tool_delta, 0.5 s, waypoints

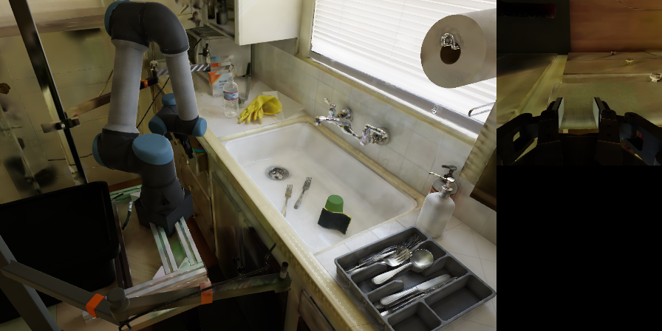R -281 848 1290, 14 99 10, -45 -3 89, 36. Camera 942, 0 58 81, 100 0 0

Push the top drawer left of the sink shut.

R476500503501490500499
